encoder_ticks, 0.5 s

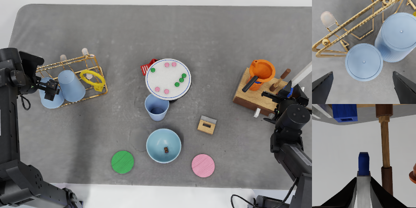R joints -12 82 27 45 8 -173, 397 -414 162, 92 -35 -20, 37 93 8, 16. L joints 19 94 87 -58 6 33, 376 406 178, 41 3 -91, -24 -96 -14, 75. Camera -2 2 976, 37 3 -93, 2 -100 -2
1916,2977,2357,2560,2144,81,16,2265,3121,3038,1388,2116,2424,75

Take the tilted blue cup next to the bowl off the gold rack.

1895,3075,2370,2660,2154,33,0,2265,3120,3039,1389,2117,2425,75
